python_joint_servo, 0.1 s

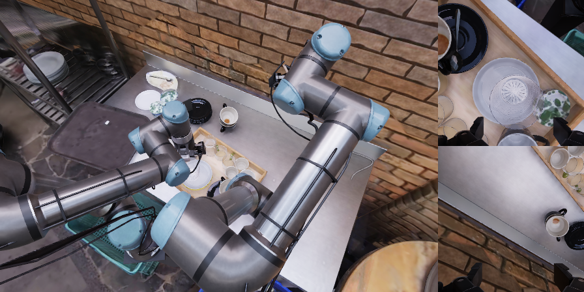R joints 45 -127 110 -95 -71 -41, 373 -318 423, 49 -2 -87, 0 100 -2, 88. L joints 32 -109 133 -114 -90 -58, 280 59 143, 1 0 -100, 1 100 0, 88. Camera -188 -47 1000, 51 -3 -86, -9 -100 -2
right.servo_j([0.793, -2.219, 1.918, -1.659, -1.238, -0.716])
right.gripper.move(0.088)
left.servo_j([0.552, -1.908, 2.318, -1.983, -1.570, -1.008])
left.gripper.move(0.088)

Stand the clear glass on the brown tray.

left.servo_j([0.546, -1.892, 2.350, -2.031, -1.570, -1.015])
